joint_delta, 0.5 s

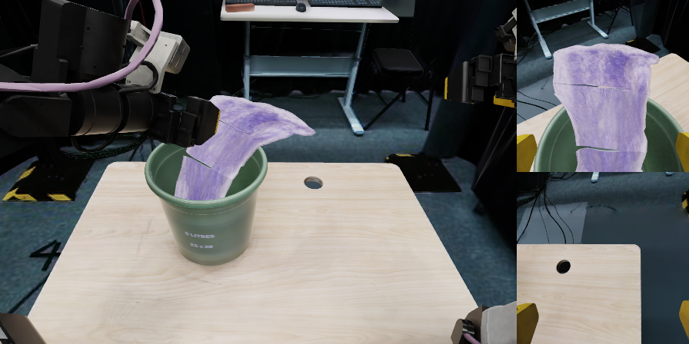R joints -24 75 85 -57 -28 -15, 333 -372 320, 75 19 -64, 11 -98 -16, 94. L joints -40 61 63 -27 -9 -4, 284 107 316, 78 -45 -42, -50 -87 0, 93. Camera -168 9 563, 77 -3 -63, -2 -100 2

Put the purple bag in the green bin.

done
